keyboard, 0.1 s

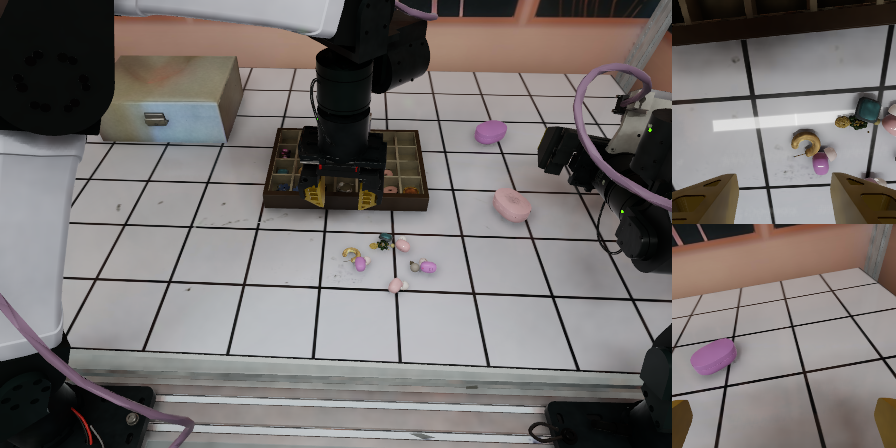R 358 367 501, 14 23 96, 98 11 -17, 93. L 5 385 412, -1 100 -1, 99 1 -11, 41. Camera 468, 0 72 69, 100 1 0

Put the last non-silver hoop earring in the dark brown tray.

L> d2 f2 s4 q2
